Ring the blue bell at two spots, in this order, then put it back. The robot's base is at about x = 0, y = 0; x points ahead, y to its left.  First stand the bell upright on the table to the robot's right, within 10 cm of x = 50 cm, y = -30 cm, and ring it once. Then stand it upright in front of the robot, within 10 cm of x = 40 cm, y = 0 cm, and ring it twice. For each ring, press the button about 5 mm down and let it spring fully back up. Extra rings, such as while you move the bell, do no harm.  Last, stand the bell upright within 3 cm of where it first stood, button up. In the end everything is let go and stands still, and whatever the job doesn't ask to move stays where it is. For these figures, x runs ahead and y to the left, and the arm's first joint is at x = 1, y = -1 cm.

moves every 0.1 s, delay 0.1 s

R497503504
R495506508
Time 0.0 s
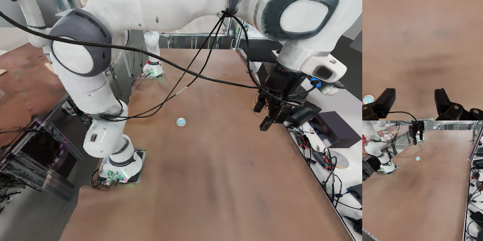C546 R565592336493600498490498401063e451530344

R490511515
R485515522
R479519529
R474522533
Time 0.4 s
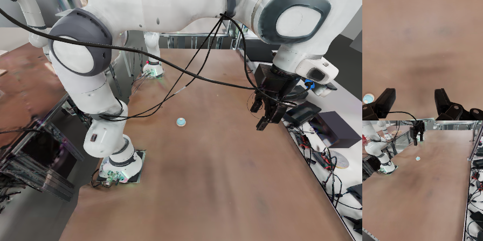C546 R563596339492600498491497400063e450530345

R470523535
R468524535500502497500
R467524535501502497500
R467524535501502497500
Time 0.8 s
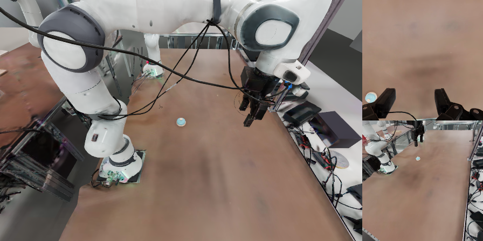C546 R557603349492600498491497400063e444529346

R467524535501502497500
R468525535501502497500
R468525536502502497500
R468525536502502497500
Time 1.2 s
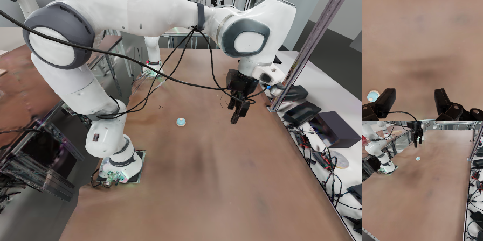C546 R551609358492600497491496400063e438528347

R469524536502502497500
R469524535502502497500
R469524535502502497500
R470524535501502497500
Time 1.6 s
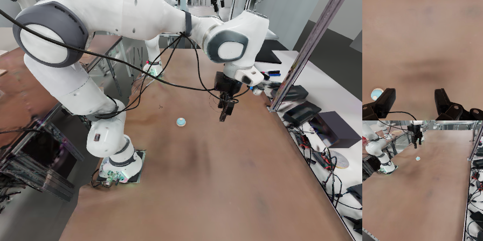C546 R543618370494600498492497400063e431527348

R470524535501503497500
R470524535501503497500
R470523534502502497500
R471522534502502497500
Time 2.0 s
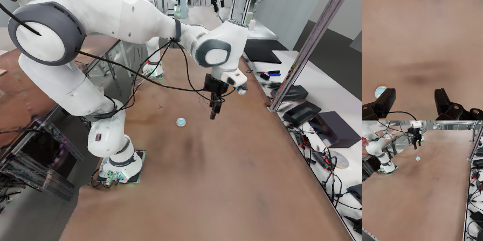C546 R536625379495600497491497400063e428527348

R471522533502502497500
R471522533502503497500
R471522534502503497500
R471523534502502497500
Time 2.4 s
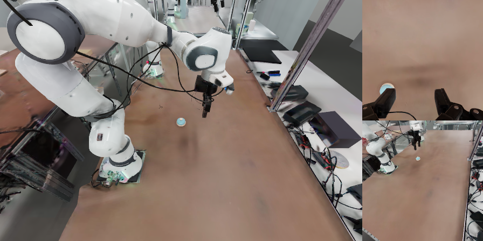C546 R528633391496600498491498400063e424527349

R472522533502502498500
R472522533501502498500
R473522533501503498500
R473523534502503498500
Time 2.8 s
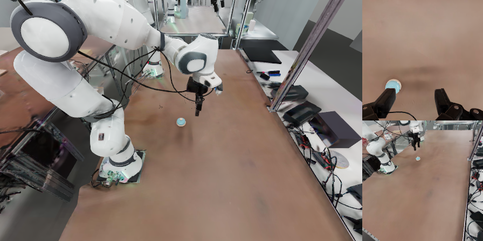C546 R522639400497600498492498400063e423527350

R473524534502502498500
R474526534502502498500
R475527534
R476528534
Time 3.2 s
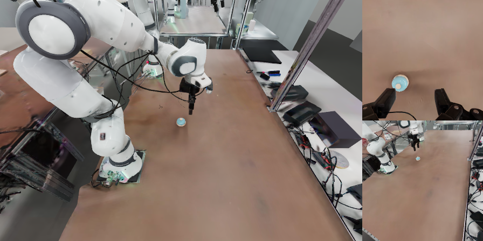C546 R513647411499600499492499400063e423528351

R476529534
R478531533
R478533532
R481534529
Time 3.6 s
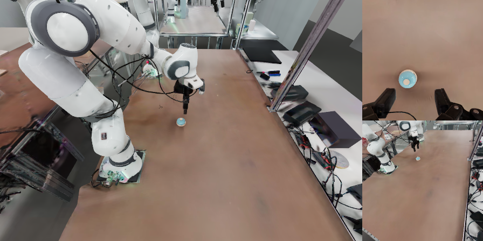C546 R507656420500600499491499400063e426528354

R483534525
R489524516
R493522511
R496520508
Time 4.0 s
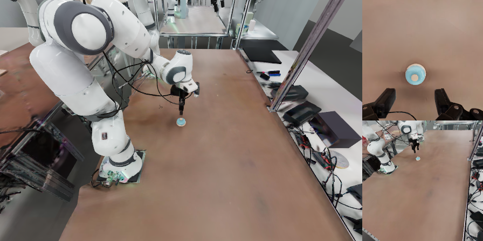C546 R501664427498600500490500400063e433528357

R498515506
R498515504
R499514503
R499511502
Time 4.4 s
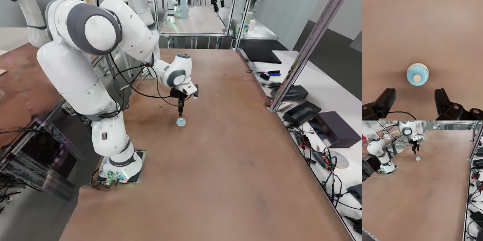C546 R500669429498600501490500400063e437529359

R499511501
R500511501
R500508500
R500509500
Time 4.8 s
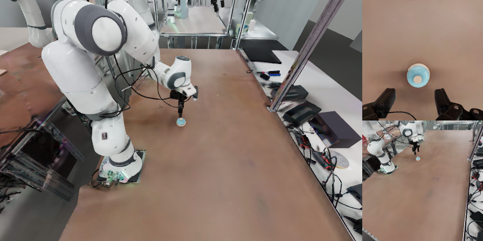C546 R500672430498600501490500400063e439529360

R500509500
R500508499
R500508499
R501507499
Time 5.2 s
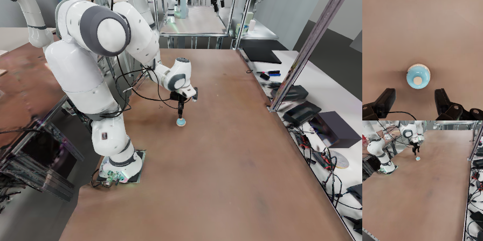C546 R500674430498600501490500400063e441530361

R501505499
R501503499
R501502499
R501501498
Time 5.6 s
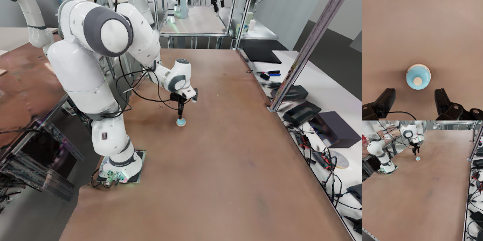C546 R500676430498600501490500400063e443530361

R501501498
hold
hold
hold
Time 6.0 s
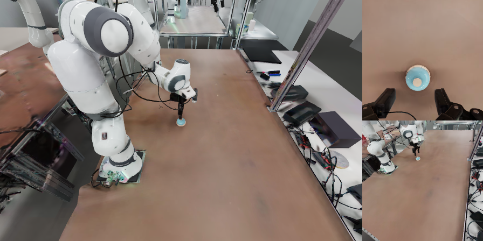C546 R500676430499600500489500401063e443530361

hold
hold
R501503500500500499491
R501507500500500499491
R501513499500500500484
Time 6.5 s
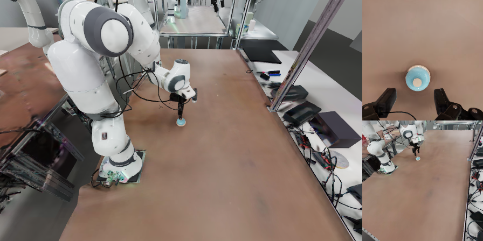C546 R500676430500600500489500401061e443530361

R500518500500500501491
R500516500500500501491
R501516500500500501490
R502514500500501501491
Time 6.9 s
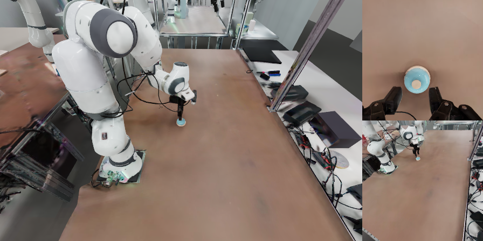C546 R500679430501600500490500401045e445530362

R503511500500501501491
R504510499
R504510499
R505510499
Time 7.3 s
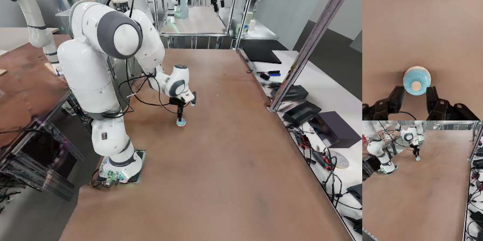C546 R499683430500600500490500401036e448531363

R504511499
R504510500
R504509500
R504507500
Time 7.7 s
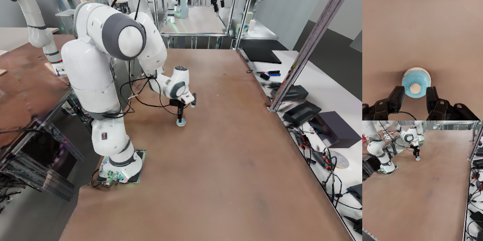C546 R500685429500600500489500401036e451532364

R504504500
R504503500
R504502500
R504502500
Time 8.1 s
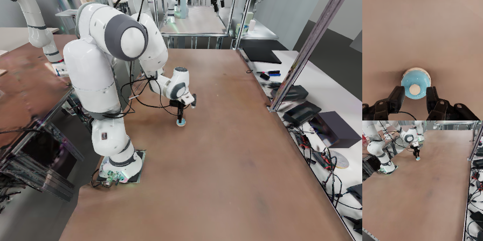C546 R500686429500600500489500401036e452533364

R504501501
R503501502500500500464
R501501503500499500464
R500500502500499500466
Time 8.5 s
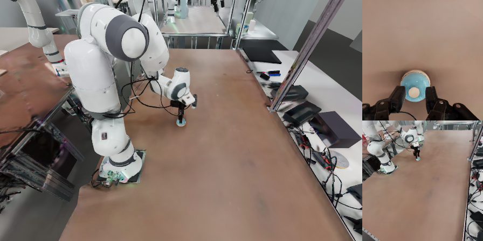C546 R501687429500600500489500401030e453533364

R499500502500500500474
R499500501500500500480
R499500500500500500480
R499500500500500500480
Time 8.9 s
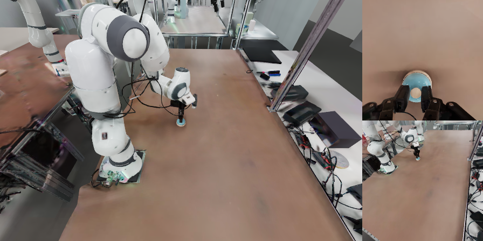C546 R501687430500600500489500401020e453533365

hold
R499494499
R499489499
R501479495
R502470490
R504466476
R507466463
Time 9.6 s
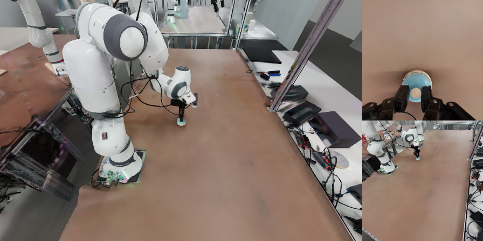C546 R502685430500600501488501401020e452532364

R509472451
R509479442
R509486439
R507490440
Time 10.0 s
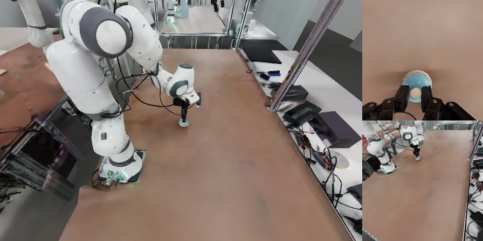C546 R506678420501600501488501401020e443529359

R507493442
R507494443
R507494445
R507494445
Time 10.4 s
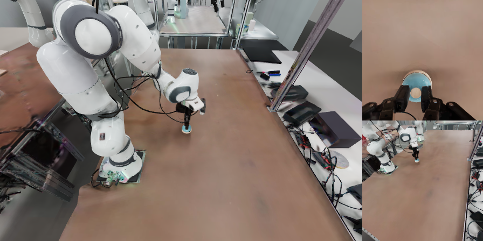C546 R510677404501600500488500401020e439528356

R507493446
R507493447
R507493447
R507494447
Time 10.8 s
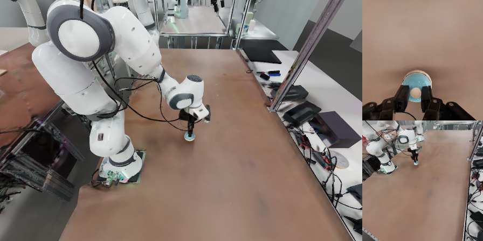C546 R515677390500600499488499401020e437528353

R507494448
R508494448
R508495447
R508495447
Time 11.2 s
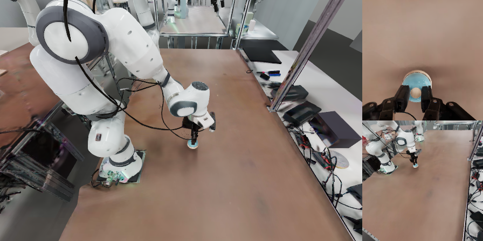C546 R518677377500600500487500401020e436528351

R508495447
R508495447
R509495448499497500490
R510495448499497500490
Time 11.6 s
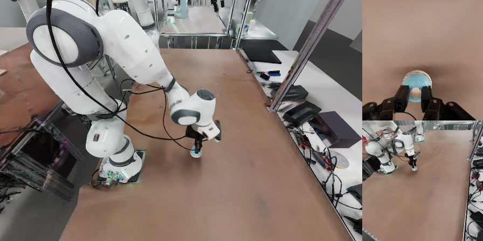C546 R522677361500600500487500401020e437528348

R512495448
R513496449
R513498449500497501490
R513499449500497501490
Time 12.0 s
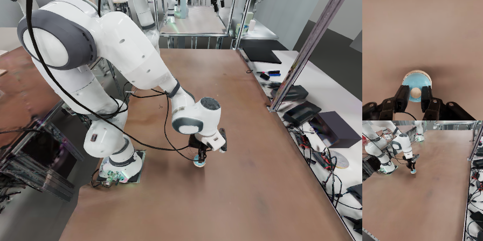C546 R526676347501600500487500401020e438528346

R513500449500497502490
R513500449500497502490
R514500449500497502490
R513500449500497502490
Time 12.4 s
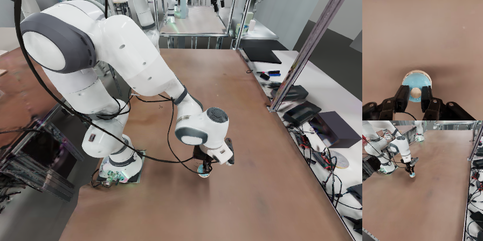C546 R530676333502600500487500401020e442528343

R513499449500497502490
R513499450500497503490
R513499450501497503490
R513499450501497503490
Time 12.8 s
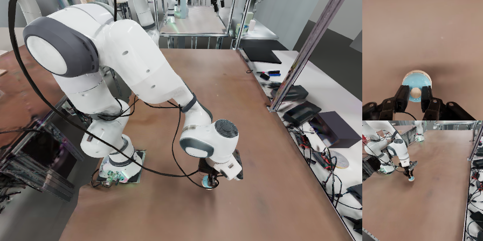C546 R534676320502600499487499401020e446529341

R513500450501497502490
R513500452501497502490
R513500453502497502490
R514500454502498502490
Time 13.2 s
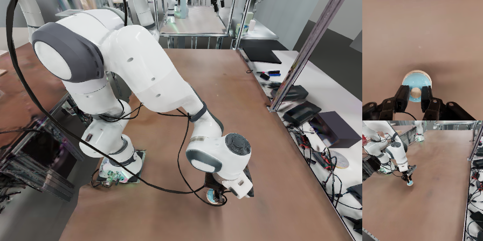C546 R538676305501600498487498401020e452531338

R515500454503498501490
R516500455503498501490
R516502455504498501490
R516503456504498501490
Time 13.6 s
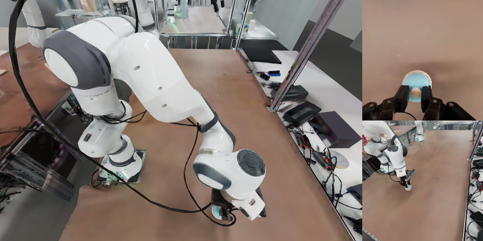C546 R542675291501600497488497401020e458533335

R515506459504498501490
R514509462504498501490
R511508475504498501490
R509510481504498500490
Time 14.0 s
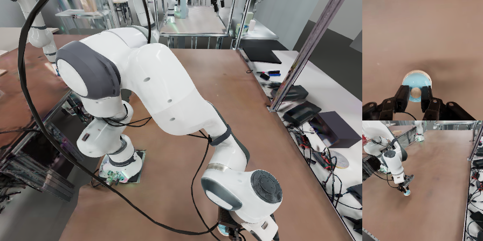C546 R546677276500600496488496401020e465537330

R508511486504498500490
R506508491504498500490
R505509492504499500490
R505510494504499499490
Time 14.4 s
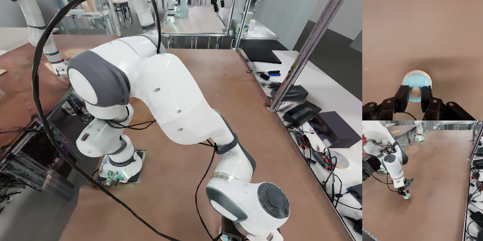C546 R547680271499600496488496401020e469540328

R504508496504499499490
R503508497504498499490
R504508498504498499490
R504506500504498498490
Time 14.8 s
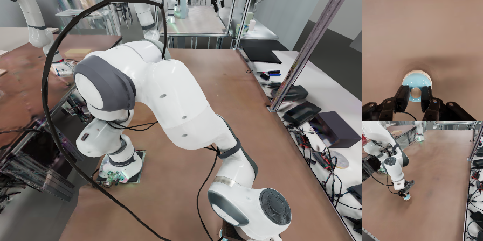C546 R548683269498600497488497401020e472542326

R504507501504499498490
R504507501503499498490
R504507501503499498490
R504506501503499497490
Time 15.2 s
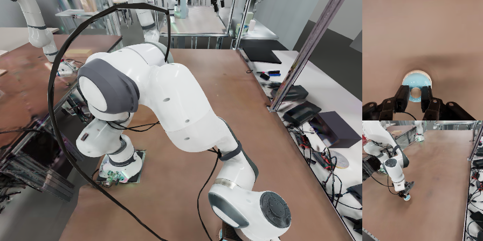C546 R548685269497600497488497401020e473543326

R505506501503499497490
R505504501503499497490
R505503502503498497490
R505502502503498497490
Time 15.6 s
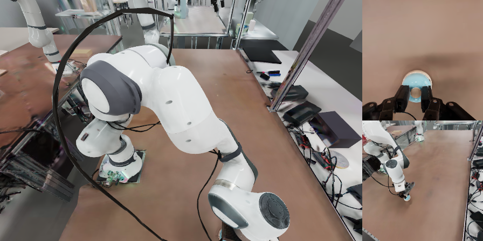C546 R548687269497600497488497401020e474544326

R504502502503498497490
R504502502503499497490
R504502502503499497490
R503501501503499498490
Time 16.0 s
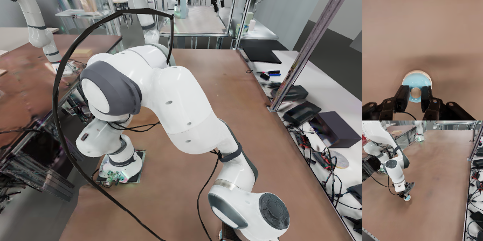C546 R548687269498600498488497401020e474544325

R502501501
hold
hold
hold
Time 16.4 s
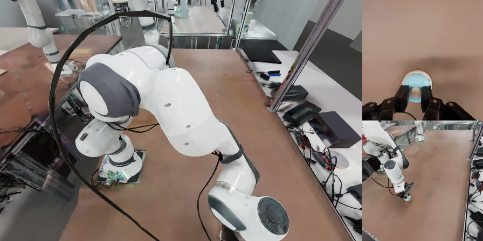C546 R549687269500600500489500401020e474544324

hold
hold
hold
R499500501500500500514
R499500501500500500511
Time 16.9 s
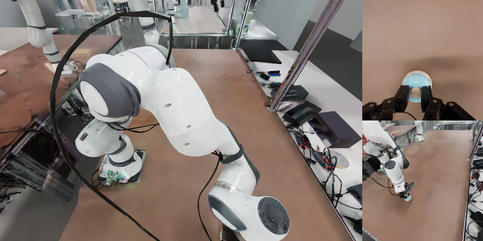C546 R549687269500600500489500401020e474544324

R499499501500500500511
R499498500500500500506
R499489499
R498482498
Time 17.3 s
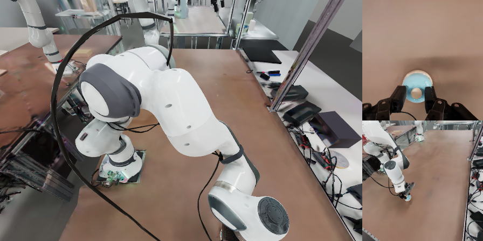C546 R549687269500600500489500401031e474544324

R498476498
R496471499
R494473500500500501469
R492478500500500501469
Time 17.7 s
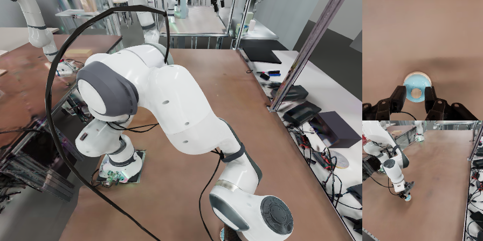C546 R550684269501600500489500401031e473544325

R491486500500500502472
R491493500500500502479
R491499500499500502486
R491502500499500502494
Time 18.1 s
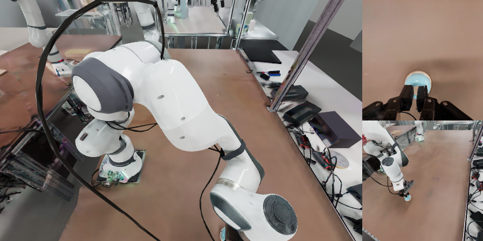C546 R551681269502600501489501401006e471542325

R491506500
R492508500
R493507499
R494508498
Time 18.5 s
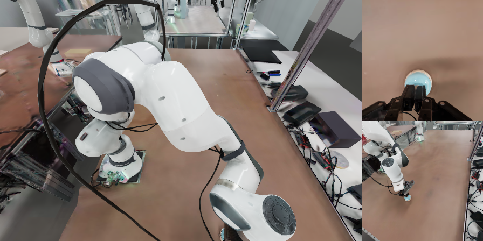C546 R550682269501600501489501401000e472543325

R495508498
R497508497
R497508497
R497506498
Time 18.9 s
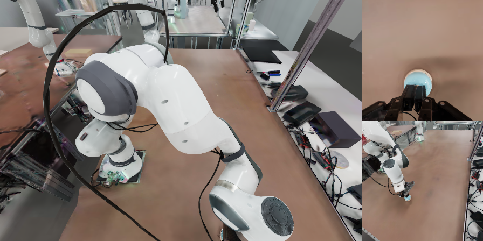C546 R549685269500600501489501401000e473544325

R498504498
R498502499
R498501499
R498501499
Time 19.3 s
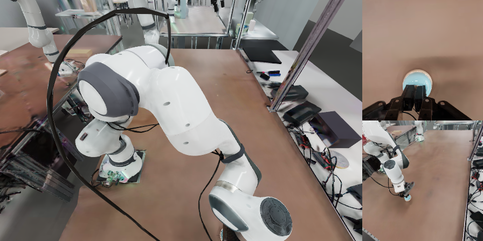C546 R549686269500600501489501401000e474544324

R498501499
R498501499
R497501499
R497500500
R497500500
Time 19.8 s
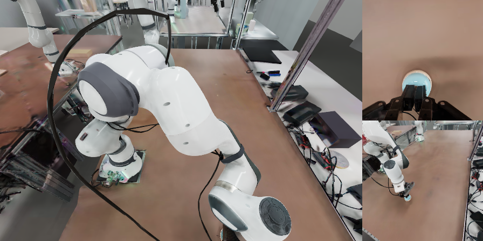C546 R549686269500600500489500401000e474544324

R497494500
R497488500
R498483500500500500536
R499478500500500500536
R498479500500500501533
R496482501500500502526
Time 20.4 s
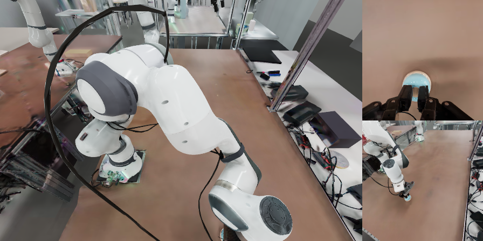C546 R550684269502600500489500401013e473543325

R494489502500500502519
R494495501500500503513
R493499502500500503505
R493503501
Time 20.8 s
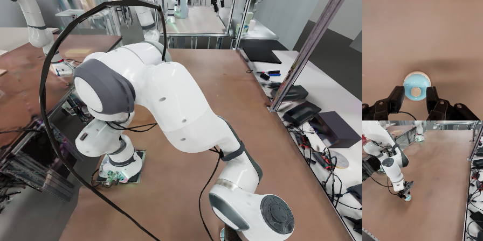C546 R551682269502600500489500401036e472543325

R494505501
R496507500
R498506499
R499506498
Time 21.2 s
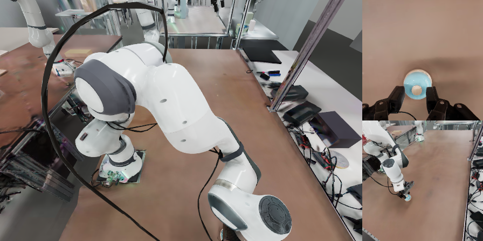C546 R549684269501600500489500401036e472543325

R500507498
R501505498
R502504498
R502502498
